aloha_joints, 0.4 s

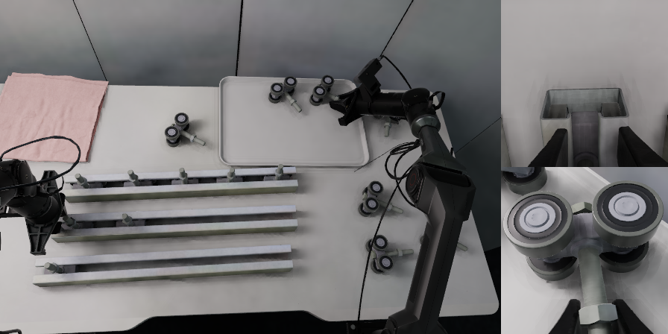R joints -14 156 -127 54 55 -90, 603 -304 17, 48 57 -66, 74 -67 -5, 18. L joints 9 99 -46 -1 42 -83, 264 348 54, 0 0 -100, 100 3 0, 30. Camera 28 22 843, 42 -9 -90, -3 -100 9
[0.155, 1.731, -0.806, -0.013, 0.736, -1.443, 0.30, -0.243, 2.729, -2.211, 0.950, 0.957, -1.567, 0.18]

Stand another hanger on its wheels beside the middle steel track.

[0.155, 1.765, -0.795, -0.014, 0.718, -1.440, 0.30, -0.218, 2.637, -2.144, 0.898, 0.926, -1.482, 0.00]
